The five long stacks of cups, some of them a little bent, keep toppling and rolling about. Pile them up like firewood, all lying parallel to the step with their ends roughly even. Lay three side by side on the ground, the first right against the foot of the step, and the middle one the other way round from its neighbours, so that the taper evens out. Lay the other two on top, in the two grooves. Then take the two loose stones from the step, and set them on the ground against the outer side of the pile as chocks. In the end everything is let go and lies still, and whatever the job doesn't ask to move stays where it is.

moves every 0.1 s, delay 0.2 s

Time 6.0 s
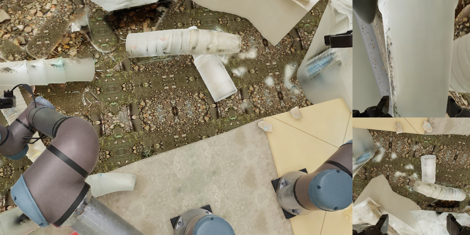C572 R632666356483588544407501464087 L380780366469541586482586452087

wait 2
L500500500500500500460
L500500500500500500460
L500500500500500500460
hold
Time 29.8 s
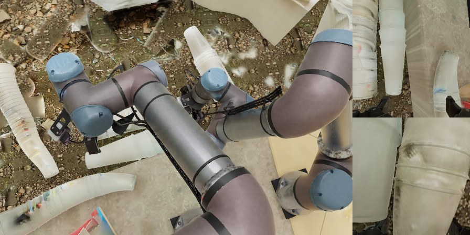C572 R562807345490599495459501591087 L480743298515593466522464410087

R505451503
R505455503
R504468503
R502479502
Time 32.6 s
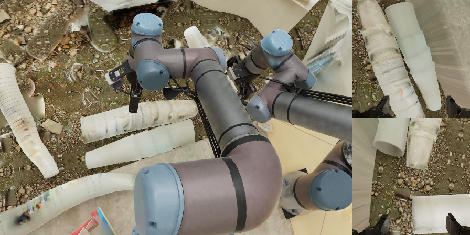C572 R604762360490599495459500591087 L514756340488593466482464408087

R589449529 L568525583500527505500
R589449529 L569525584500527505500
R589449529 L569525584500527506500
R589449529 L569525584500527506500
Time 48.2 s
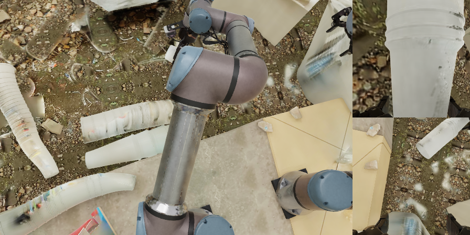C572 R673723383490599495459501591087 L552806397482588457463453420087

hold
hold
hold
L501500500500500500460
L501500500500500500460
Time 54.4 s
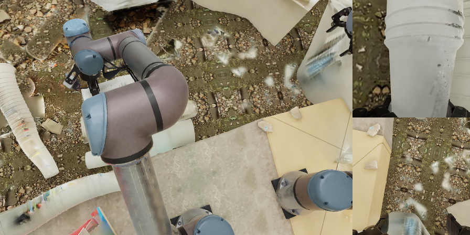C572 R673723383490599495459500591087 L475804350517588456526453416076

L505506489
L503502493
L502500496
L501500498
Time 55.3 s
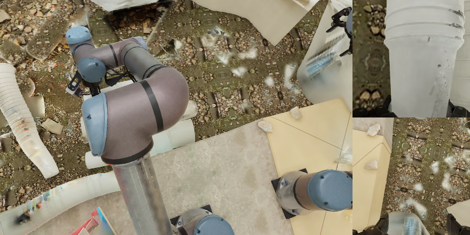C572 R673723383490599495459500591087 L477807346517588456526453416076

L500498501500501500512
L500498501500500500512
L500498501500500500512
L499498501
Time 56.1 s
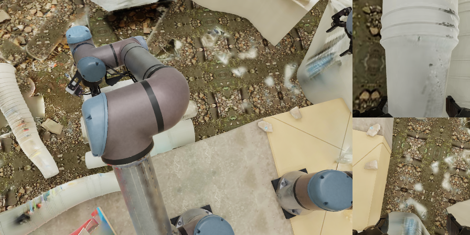C572 R673723383490599495459500591087 L477805347517588456526453416087

L492458522
L492461520
L495472515
L497482510
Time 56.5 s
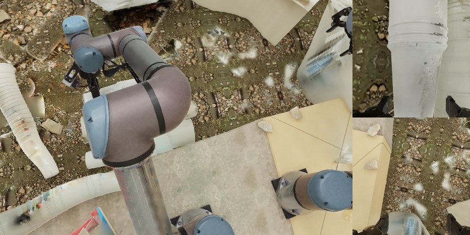C572 R673723383490599495459500591087 L475795352517588456526453416087

L498490506
L499495503
L499498502
hold
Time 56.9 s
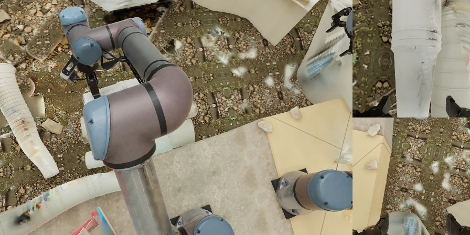C572 R673723383490599495459500591087 L474791354517588456526453416087

hold
L500502499
L501502499
L500502498
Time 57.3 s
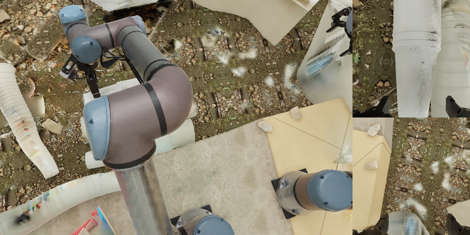C572 R673723383490599495459500591087 L474791354517588456526453416087

L501502498
L501502498
L500501499
L500501499
hold
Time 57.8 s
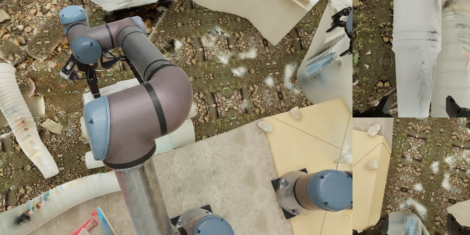C572 R673723383490599495459500591087 L474791354517588456526453416087

hold
L498493502
L497485505
L494476497500500501500
L492468490501499502500
L489461469503498503500
L488457449504497503500
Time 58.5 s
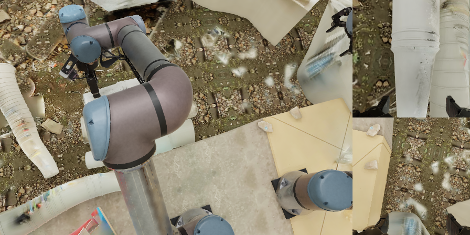C572 R673723383490599495459500591087 L473788354517588456526453416087

L486454431505496504500
L485451418506496505500
L484449410507496505500
L484448406507495505500
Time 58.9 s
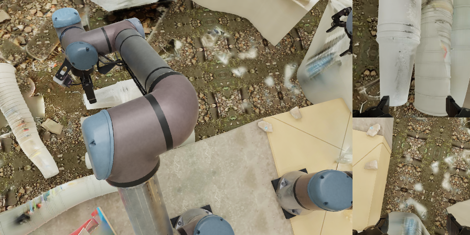C572 R673723383490599495459501591087 L470778341516590459530456415087

L484448404507495505500
L484448403507495505500
L484447402507495506500
L484447402507495506500
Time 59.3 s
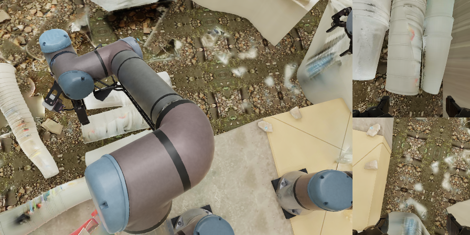C572 R673723383490599495459501591087 L466764316513593466535463414087

L484447402507495506500
L484448402507495506500
L484449405507496505500
L485451408507496505500
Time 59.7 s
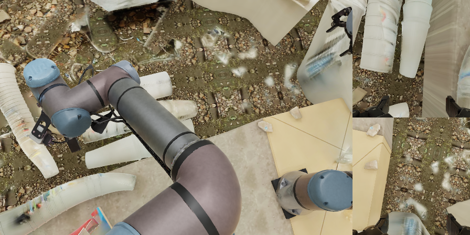C572 R673723383490599495459501591087 L462753295511595471540469414087

L487456418506496505500
L488461427505496504500
L491469442504497503500
L493475455503498503500
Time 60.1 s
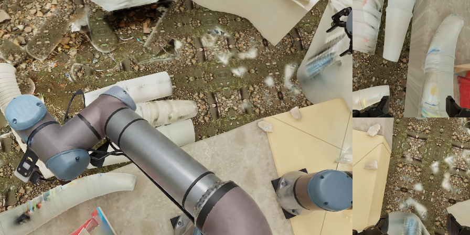C572 R673723383490599495459501591087 L458741272508597477545476414087

L495483470
L497489482
L499494490
L499497495
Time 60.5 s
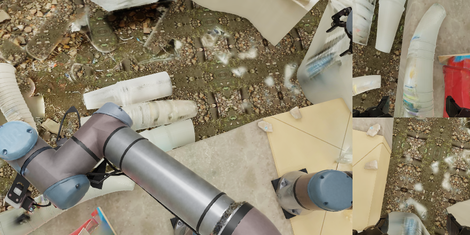C572 R673723383490599495459501591087 L457736264506598479546478414087

L500498497
L500499499
L500499500
hold
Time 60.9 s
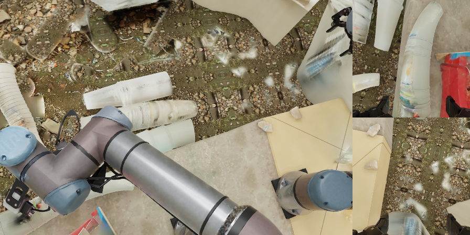C572 R673723383490599495459501591087 L457736263506598479546479414087

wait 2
L501509499
L502517498
L504532495
L506545492
L506552490
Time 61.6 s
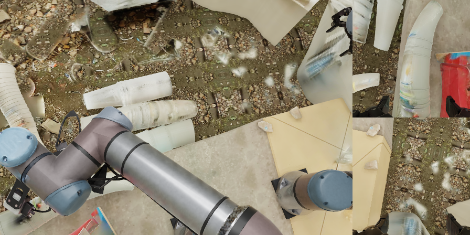C572 R673723383490599495459501591087 L457739262506598479546479414087

L506554489
L505551489
L504547490
L503543490
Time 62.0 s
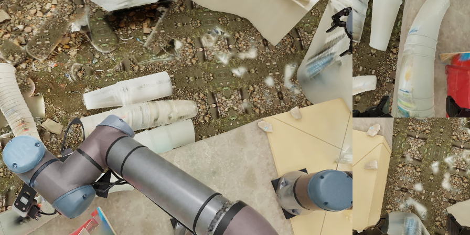C572 R673723383490599495459501591087 L458751260506598479546479414087

L503540491
L502535492
L502530493
L502521495
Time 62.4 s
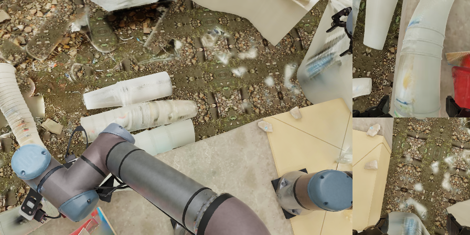C572 R673723383490599495459501591087 L459760258506598479546479414087

L501514496
L501508498
L500505499
L500503499
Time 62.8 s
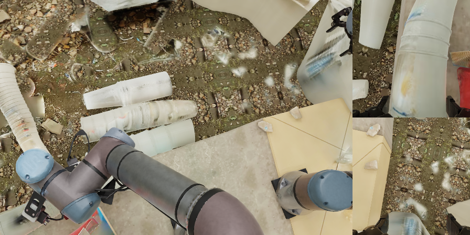C572 R673723383490599495459501591087 L459765257506598479546479414087

hold
hold
hold
hold
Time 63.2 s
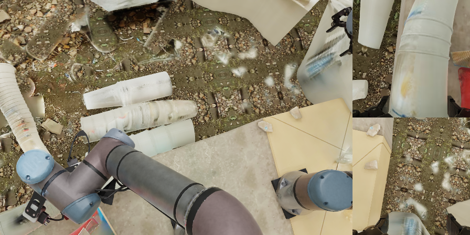C572 R673723383490599495459501591087 L459765257506598479546479414087

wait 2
L500499500500500500460
L500499500500500500460
L500499500500500500460
hold
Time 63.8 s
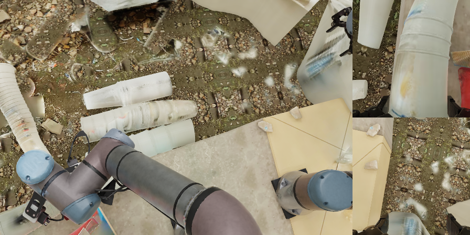C572 R673723383490599495459501591087 L459765257506598479546479414083

L500499501500500500460
L500499501500500500460
L500500501500500500460
hold
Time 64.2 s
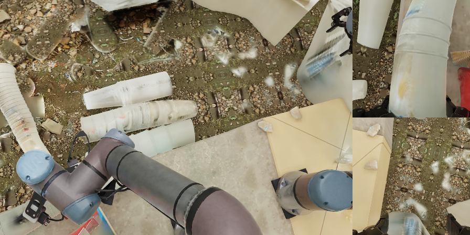C572 R673723383490599495459501591087 L459765257506598479546479414079

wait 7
L500491499
L500481499
L502468501
L503458503
L509461511
L515467518501501500490
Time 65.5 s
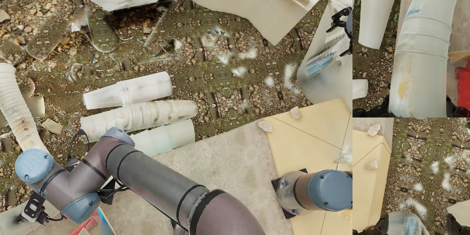C572 R673723383490599495459501591087 L460759257506598479546479414079

L525482530503501500490
L534496541504502499490
L546505555505502499490
L557510565505502498490
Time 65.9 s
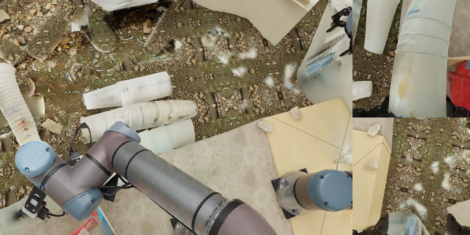C572 R673723383490599495459501591087 L465754264506598481545480413079

L564508574506503498490
L568505579506503498490
L570503581507503498490
L571503581507503499490
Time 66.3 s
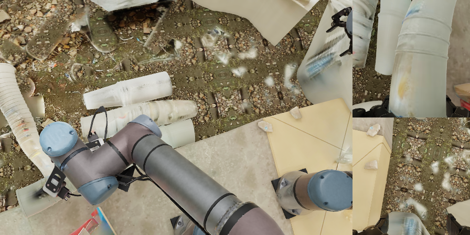C572 R673723383490599495459501591087 L477756279507599485544483412079

L569512579507503499490
L568521577506503499490
L563534571506502499490
L558545565505502498490
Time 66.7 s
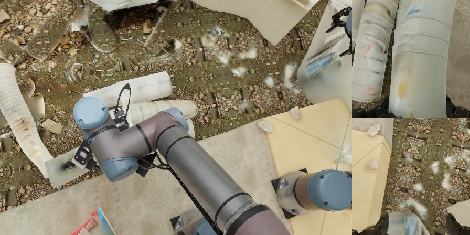C572 R673723383490599495459501591087 L493757298507599490541488410079

L550548555504502498490
L543548547504502499490
L533540536503501499490
L526533527
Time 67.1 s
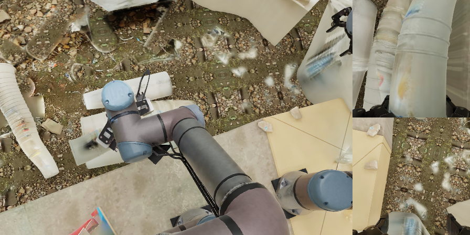C572 R673723383490599495459501591087 L507769315508600495539492408079

L517522517
L511514510
L506508505
L503504502
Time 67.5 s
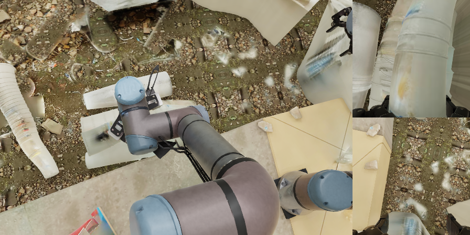C572 R673723383490599495459501591087 L512774320508600496539493408079

L501502500
hold
hold
hold
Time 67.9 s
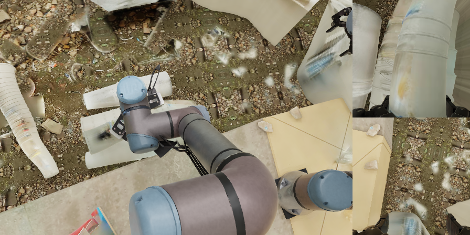C572 R673723383490599495459501591087 L513776321509600496539493408079

L502507499
L503513499
L504522500
L505528500500501500490
L504528500
L503527500
L502523500
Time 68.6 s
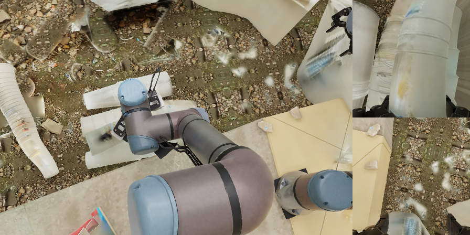C572 R673723383490599495459501591087 L514781321509600496539493408079

L501520500
L500514501
L500509501
L500505501
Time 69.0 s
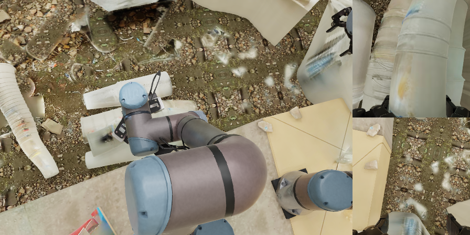C572 R673723383490599495459501591087 L514786321509600496538493408079

L500502500
hold
hold
hold
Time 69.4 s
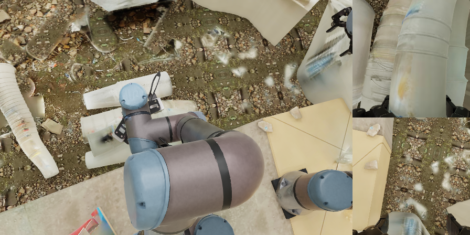C572 R673723383490599495459501591087 L514788321509600496538493408079

hold
L500499500500500500514
L500499500500500500509
L500498500500500500509
L500498500500500500509
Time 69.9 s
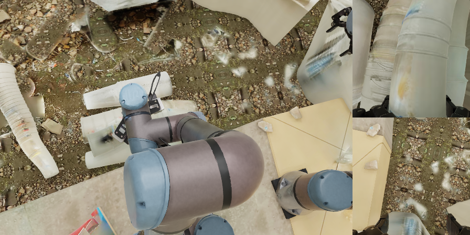C572 R673723383490599495459501591087 L514788321509600496538493408079

L499497501500500500509
L499497501
L498487501
L497477502
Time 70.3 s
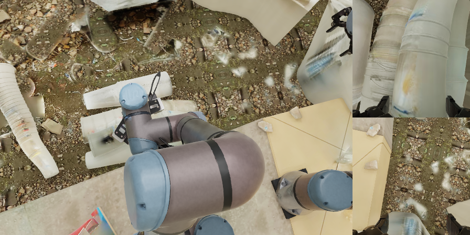C572 R673723383490599495459501591087 L514787320509600496538493408087

L496463502
L495453503
L495453503
L495457502
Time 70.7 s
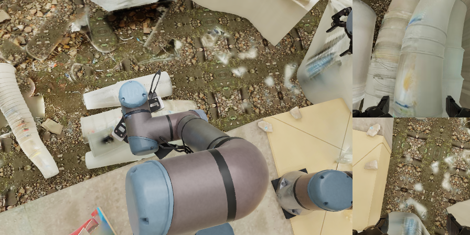C572 R673723383490599495459501591087 L514781321509600496538493408087

L496469502
L497480501
L498489501
L499494501
